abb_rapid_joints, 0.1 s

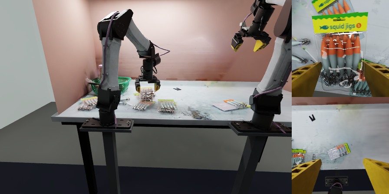R joints -12 78 98 -83 -5 -11, 280 -357 318, 46 -1 -89, 0 -100 2, 94. L joints -30 100 67 -48 -8 -42, 308 155 78, 22 3 -98, 21 -98 2, 90. Camera -519 126 329, 94 4 -33, 5 -100 0
T_ROB_R: MoveAbsJ [-12.4,78.4,98.0,-82.9,-4.9,-11.3], vmax, fine, tool0;
T_ROB_R: g_MoveTo 94.4;
T_ROB_L: MoveAbsJ [-30.2,99.7,67.3,-47.6,-7.7,-42.0], vmax, fine, tool0;
T_ROB_L: g_MoveTo 89.6;

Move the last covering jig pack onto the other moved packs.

T_ROB_L: MoveAbsJ [-30.6,100.0,67.2,-47.0,-10.0,-43.2], vmax, fine, tool0;
T_ROB_L: g_MoveTo 49.6;
